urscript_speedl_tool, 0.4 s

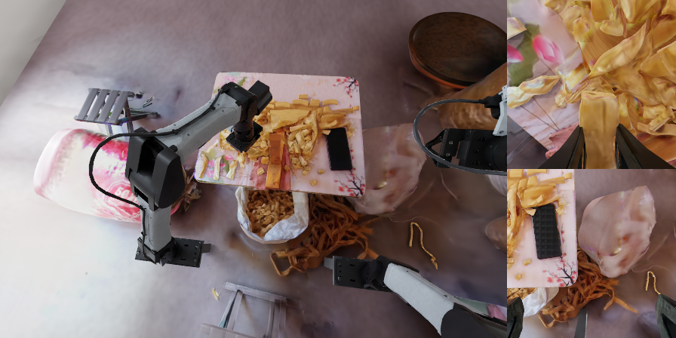R 382 408 176, 7 87 48, 99 -1 -12, 98. L -59 655 307, -1 100 -2, 64 2 76, 25. Camera 731, -5 94 33, 100 5 0

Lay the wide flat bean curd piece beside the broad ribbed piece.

speedl(in_tool([0.000, 0.000, 0.000, 0.00, 0.00, 0.00]), a=5) # right
rq_move(0) # right
speedl(in_tool([-0.021, -0.056, 0.006, -0.01, 0.00, 0.70]), a=5) # left
rq_move(199) # left
